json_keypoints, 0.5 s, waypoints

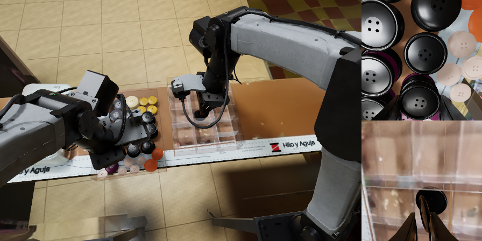R 328 -81 50, -21 16 -97, 98 1 -21, 15. L 232 158 41, 4 -13 -99, -94 -33 0, 35. Camera 68 40 558, 41 -10 -91, -12 -99 5
{"right": {"points": [352.2, -100.3, 166.0, 310.7, -81.3, 53.7, 344.5, -81.0, 46.5]}, "left": {"points": [226.8, 172.9, 160.0, 206.0, 148.6, 41.2, 257.8, 166.5, 41.1]}}

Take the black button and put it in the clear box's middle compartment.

{"right": {"points": [354.0, -97.6, 235.9, 293.7, -30.2, 153.6, 334.1, -39.9, 129.8]}, "left": {"points": [204.3, 120.2, 215.9, 241.5, 71.1, 110.1, 280.6, 95.7, 123.4]}}
